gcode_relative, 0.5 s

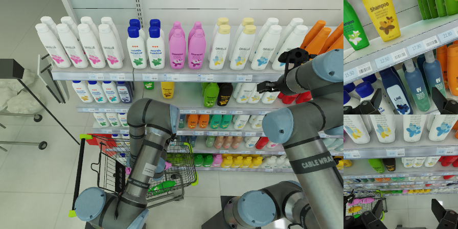R 376 -369 422, 49 -1 -87, -3 -100 0, 88. L 507 60 -63, 96 -8 -27, -17 -93 -32, 87. Camera -124 -7 1001, 55 2 -83, 3 -100 -1

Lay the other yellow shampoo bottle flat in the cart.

T1 G91 G1 X0.0 Y0.0 Z0.0 A0.0 B0.0 C0.0 S87.6
T2 G91 G1 X73.8 Y-8.1 Z67.2 A-11.7 B-7.4 C4.7 S87.6
